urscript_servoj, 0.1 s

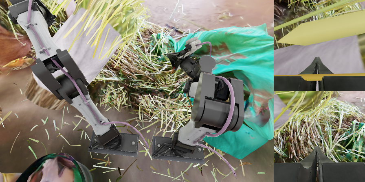R joints -11 94 30 70 -52 12, 393 -77 297, 75 66 6, 66 -74 -13, 0. L joints 40 117 123 -39 14 -13, 460 462 414, 78 34 -52, 54 -78 32, 0. Camera -85 2 842, 45 8 -89, 10 -99 -4
servoj([-0.1862, 1.6476, 0.5198, 1.2272, -0.9086, 0.2072]) # right
rq_move(255) # right
servoj([0.6899, 2.0365, 2.1510, -0.6822, 0.2410, -0.2266]) # left
rq_move(255) # left

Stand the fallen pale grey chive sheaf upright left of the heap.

servoj([-0.1743, 1.6541, 0.5089, 1.2366, -0.9138, 0.2249]) # right
servoj([0.6973, 2.0554, 2.2001, -0.6767, 0.2544, -0.2335]) # left
